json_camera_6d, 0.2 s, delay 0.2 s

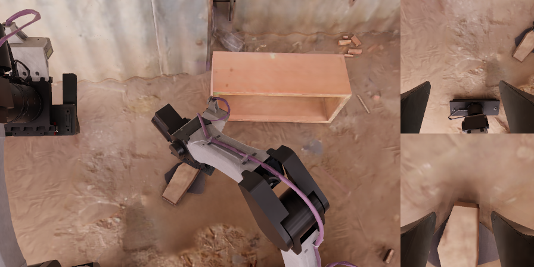R -4 66 905, 21 3 98, 86 46 -20, 70. L -272 -14 613, 0 -4 100, 100 -1 0, 87. Camera 864, 1 -43 -90
{"right": {"position": [-0.004, 0.066, 0.905], "rotation": [0.459, -0.885, -0.075, 0.862, 0.465, -0.201], "gripper": 0.070}, "left": {"position": [-0.272, -0.014, 0.613], "rotation": [-0.010, -0.999, -0.039, 1.000, -0.010, -0.003], "gripper": 0.087}}

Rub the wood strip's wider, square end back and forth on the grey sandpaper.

{"right": {"position": [-0.004, 0.066, 0.905], "rotation": [0.460, -0.885, -0.074, 0.862, 0.465, -0.201], "gripper": 0.029}, "left": {"position": [-0.272, -0.014, 0.613], "rotation": [-0.010, -0.999, -0.039, 1.000, -0.010, -0.003], "gripper": 0.087}}
